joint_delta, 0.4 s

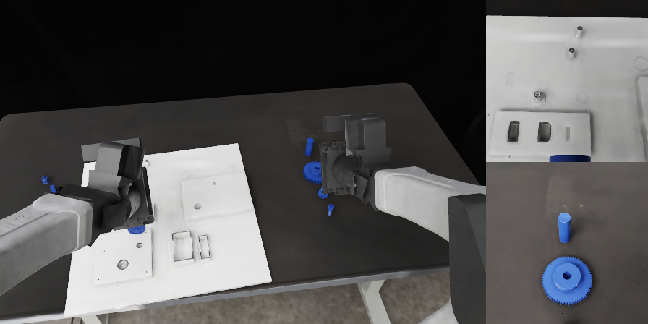R joints 0 83 43 1 0 0, 376 -253 85, 78 0 -63, 0 -100 -1, 33. L joints -23 83 49 -15 -18 -20, 341 150 91, 70 4 -71, 7 -100 0, 30. Camera -117 0 707, 68 -9 -73, -14 -99 -1

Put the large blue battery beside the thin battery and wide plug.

R500500500500500500501 L615471481536586603470
